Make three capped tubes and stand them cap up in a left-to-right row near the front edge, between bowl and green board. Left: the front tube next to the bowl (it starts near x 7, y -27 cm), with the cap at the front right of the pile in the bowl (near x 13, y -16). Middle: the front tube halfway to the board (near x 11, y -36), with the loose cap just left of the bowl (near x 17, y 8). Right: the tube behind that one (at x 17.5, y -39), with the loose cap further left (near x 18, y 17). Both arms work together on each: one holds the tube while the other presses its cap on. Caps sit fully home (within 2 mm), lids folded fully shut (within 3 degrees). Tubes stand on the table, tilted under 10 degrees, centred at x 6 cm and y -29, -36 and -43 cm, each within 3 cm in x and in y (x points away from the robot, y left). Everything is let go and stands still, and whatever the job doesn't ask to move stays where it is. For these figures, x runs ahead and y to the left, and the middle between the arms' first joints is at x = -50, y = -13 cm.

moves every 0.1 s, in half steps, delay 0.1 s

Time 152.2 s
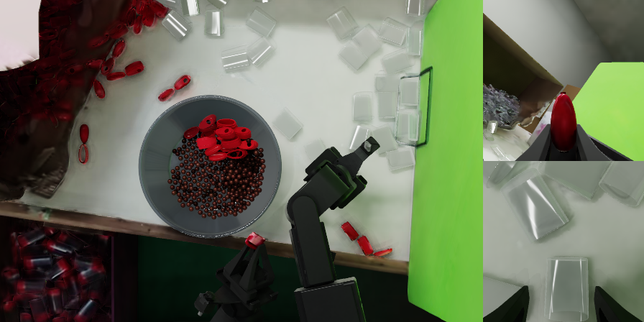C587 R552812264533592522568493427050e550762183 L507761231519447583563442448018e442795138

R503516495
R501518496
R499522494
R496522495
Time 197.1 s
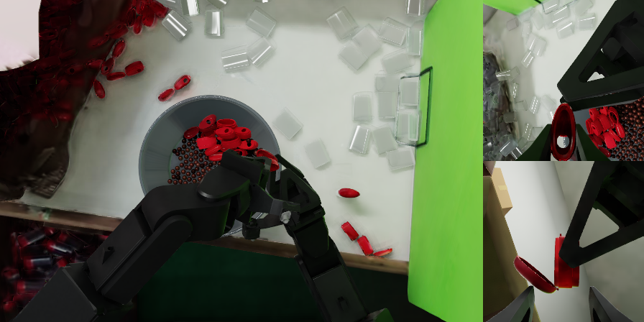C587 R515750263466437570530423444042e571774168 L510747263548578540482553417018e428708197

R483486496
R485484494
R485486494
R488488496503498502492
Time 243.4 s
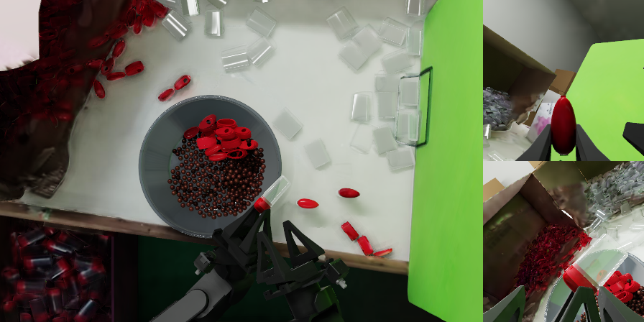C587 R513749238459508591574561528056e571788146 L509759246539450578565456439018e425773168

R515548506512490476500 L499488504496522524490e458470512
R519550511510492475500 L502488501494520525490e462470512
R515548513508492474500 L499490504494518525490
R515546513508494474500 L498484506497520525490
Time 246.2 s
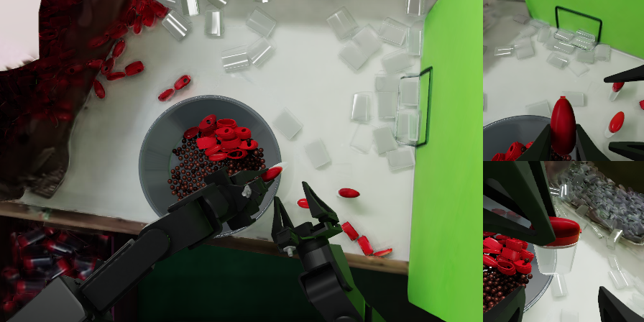C587 R521771253467530589580459544056e594769159 L512766259572554544548507412018e417729192

L517498493
L517498493
L517498493
L517498493
L513500492
L506500495
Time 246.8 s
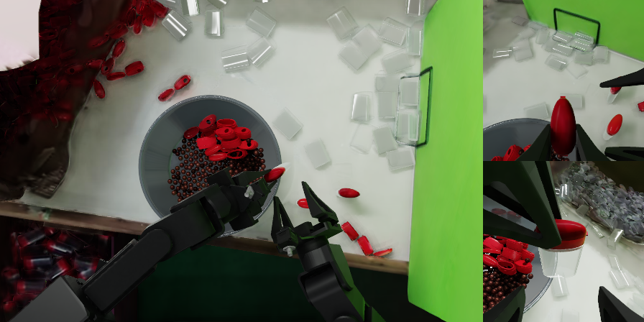C587 R521772253467530589580459544056e594769159 L513766259573553543547507412018e417729192

L502500497
L504498498
L504498498
L504498498
L504498498
L502498497
L502498497
L502500497
hold
R495496511502500501500
R489492522504500505500
R484494523
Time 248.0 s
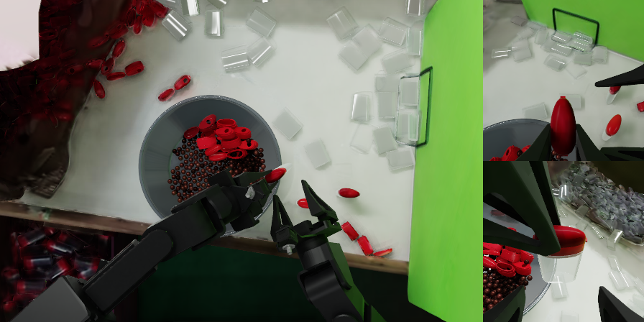C587 R520771254466529590580459543056e593769160 L514766259573553543547507412018e417729192

R485504518
R490506510
R495506511
R498502513
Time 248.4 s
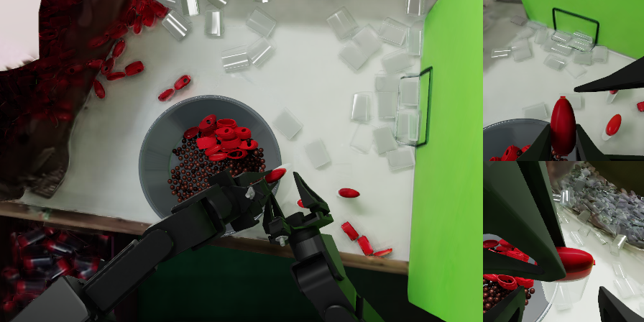C587 R517771257466528590581461543056e589770162 L514767259573553543547507412018e417730192

R497502515
R495502514
R495506514
R497506515
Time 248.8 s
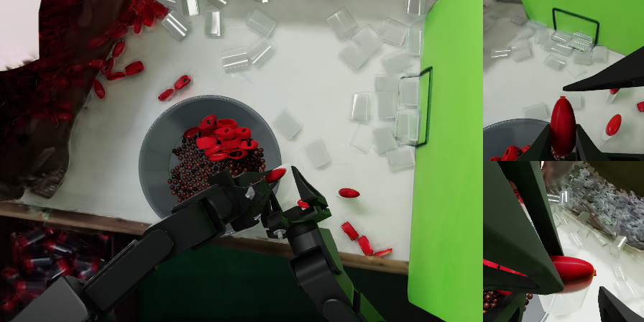C587 R516772260466528590581461543056e588769164 L514767259573553543547507412018e417730192

R499502509
hold
hold
hold
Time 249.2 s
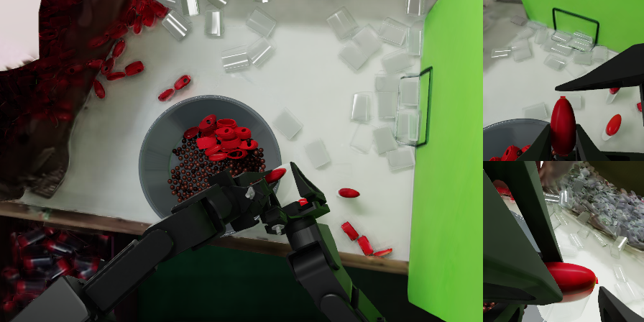C587 R516772261466528590581461543056e587769165 L514767259573553543547507412018e417730192

hold
R503502500501500498477 L502494501501500498490
R506502502502500501477 L502490504
R506502502500500500490 L500492503501498498490
R509504501 L500494503
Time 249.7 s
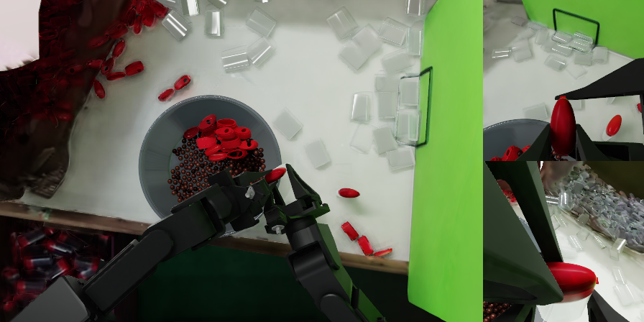C587 R516772262466527590581460543038e587769165 L514766259573553543547507412018e417730192

R507502500 L503494500500500497514
R507500500 L503494500500500497513
R507500500500502500506 L496494499500500500510
R509500501 L491498499
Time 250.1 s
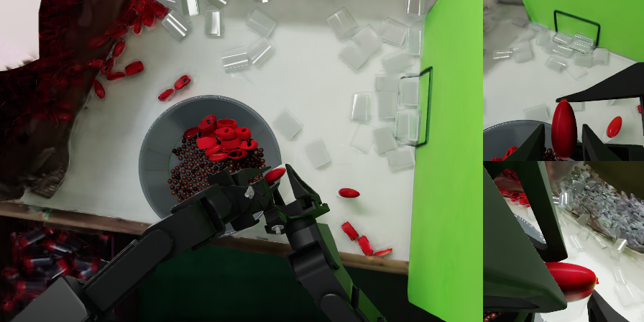C587 R515772262466527590581460543038e587769165 L514766259573552544548507412028e417730192

R509500501 L477488494
R509500501 L468480487
R509500501 L457474484
R510500500 L453474487
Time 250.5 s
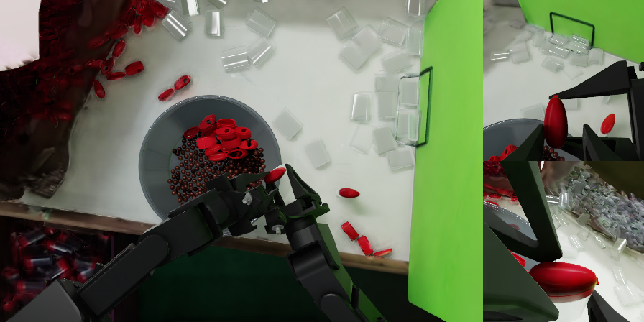C587 R515772262466527590581460543038e587769165 L512764256574552543546507412029e414729190

R539504493498508503500 L448478483
R565508487495514507500 L443482477
R581510482495516511500 L437486475
R550508481497510508500 L455494483
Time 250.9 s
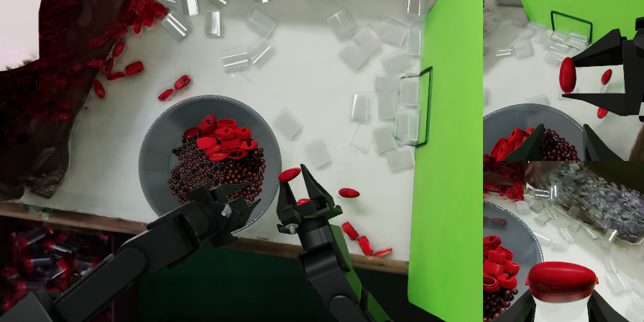C587 R524773261471528591585463538038e590769162 L504760252574552543546507412029e406728187

R546504483499510509500 L455496481
R559500483499512512500 L451490473
R570506481498514510500 L435486474e443504460
R574514481496516509500 L428486474e441504456
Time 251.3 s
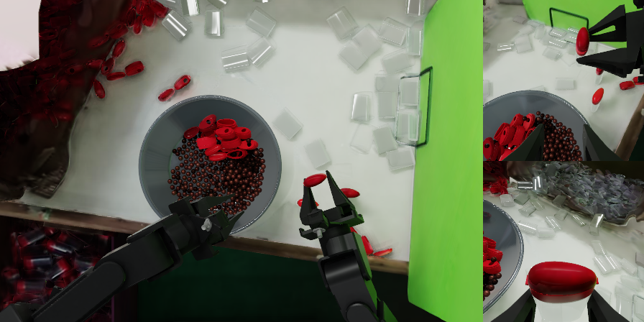C587 R535774259477528593590469531038e595771156 L497758247574552543546507412029e397728182

R569514482496516512500 L433486467
R556514483498514510500 L443488470
R558518484497514508500e508516461 L439486472
R558524484496516509500 L437486465
